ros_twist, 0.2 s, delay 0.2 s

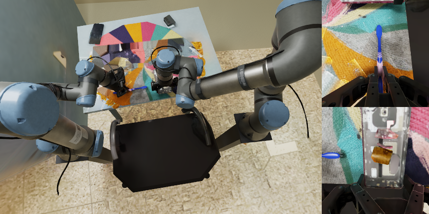R 252 -34 28, 0 1 -100, 9 -100 -1, 79. L 278 176 22, 4 -44 -90, -100 -9 0, 11. Camera -194 22 990, 34 -2 -94, -11 -99 -1

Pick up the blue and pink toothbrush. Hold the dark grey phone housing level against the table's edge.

right_twist: {linear: {x: -0.002, y: 0.000, z: -0.052}, angular: {x: 0.00, y: 0.00, z: 0.00}}
right_gripper: {position: 0.066}
left_twist: {linear: {x: 0.000, y: 0.000, z: 0.000}, angular: {x: 0.00, y: 0.00, z: 0.00}}
left_gripper: {position: 0.000}
